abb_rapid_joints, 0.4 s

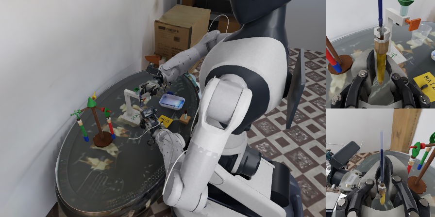R joints -25 -49 -8 -93 -32 -25 -20, 397 80 316, 9 100 0, 100 -9 0, 3. L joints 87 -50 -27 -102 52 31 25, 394 93 198, 90 -42 -3, -42 -91 0, 16. Camera -47 700 958, 34 -64 -69, -89 -47 0
T_ROB_R: MoveAbsJ [-25.0,-49.4,-8.3,-92.6,-31.5,-25.2,-19.9], vmax, fine, tool0;
T_ROB_R: g_MoveTo 2.8;
T_ROB_L: MoveAbsJ [87.1,-49.7,-26.8,-101.7,52.4,30.7,25.5], vmax, fine, tool0;
T_ROB_L: g_MoveTo 15.7;

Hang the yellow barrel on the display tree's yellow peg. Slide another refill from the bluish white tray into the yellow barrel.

T_ROB_R: MoveAbsJ [-26.5,-50.7,-9.1,-89.9,-33.3,-25.5,-22.0], vmax, fine, tool0;
T_ROB_R: g_MoveTo 0.0;
T_ROB_L: g_MoveTo 0.0;
